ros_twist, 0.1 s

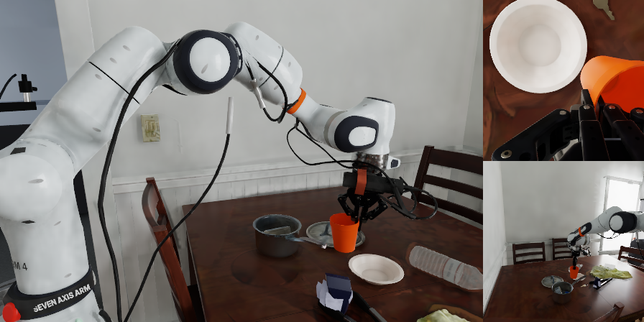R 668 -272 132, -2 10 -100, -43 90 9, 7. Camera -125 -592 527, 70 67 -24, 69 -73 -3

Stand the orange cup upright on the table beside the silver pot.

twist: {linear: {x: 0.011, y: 0.083, z: -0.060}, angular: {x: 0.04, y: 0.05, z: 0.95}}
gripper: {position: 0.000}
